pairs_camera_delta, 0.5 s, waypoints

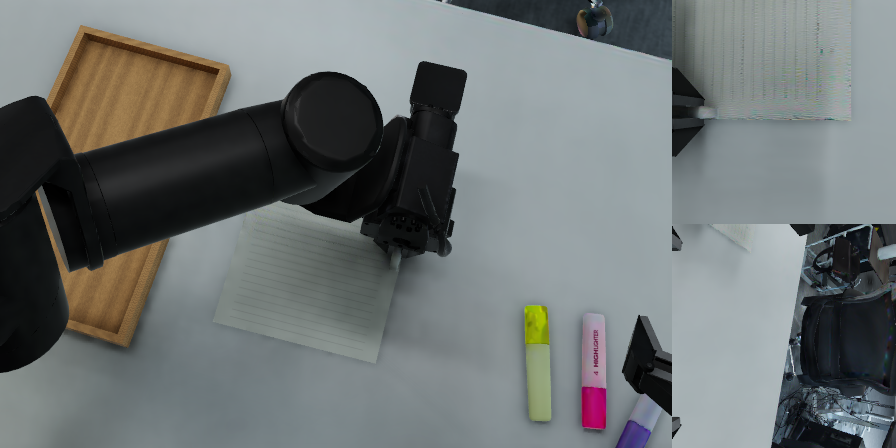R 289 73 630, 1 -59 81, 100 3 1, 107. L 68 18 849, 0 30 95, 97 24 -7, 9. Camera 834, 0 -31 -95

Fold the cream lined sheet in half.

L: position x=-39 y=-25 z=-54 rotation rx=+0.1 ry=+0.3 rz=-0.2 grip=-9
